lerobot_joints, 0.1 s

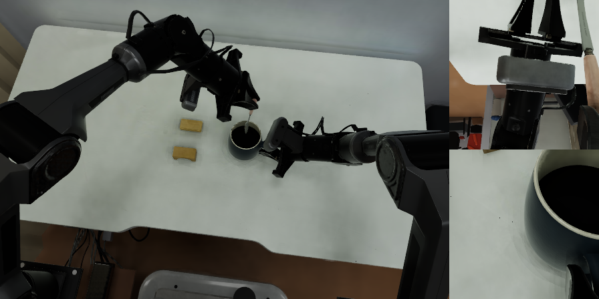R joints 9 140 -61 -80 -39 23, 371 -102 61, 20 66 -73, 95 -31 -2, 21. L joints -26 130 -107 -41 59 -97, 396 -47 248, -4 -64 -76, 100 -4 -1, 11. Camera 81 -30 848, 33 4 -94, 12 -99 0
{"right_j1.pos": 9.0, "right_j2.pos": 139.8, "right_j3.pos": -61.4, "right_j4.pos": -80.4, "right_j5.pos": -39.3, "right_j6.pos": 23.0, "right_grip.pos": 21, "left_j1.pos": -26.4, "left_j2.pos": 129.9, "left_j3.pos": -106.8, "left_j4.pos": -40.8, "left_j5.pos": 59.4, "left_j6.pos": -97.2, "left_grip.pos": 11}

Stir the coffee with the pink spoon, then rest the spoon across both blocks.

{"right_j1.pos": 9.0, "right_j2.pos": 139.9, "right_j3.pos": -61.4, "right_j4.pos": -80.3, "right_j5.pos": -39.3, "right_j6.pos": 22.9, "right_grip.pos": 40, "left_j1.pos": -26.6, "left_j2.pos": 128.7, "left_j3.pos": -105.7, "left_j4.pos": -39.0, "left_j5.pos": 59.9, "left_j6.pos": -92.6, "left_grip.pos": 0}
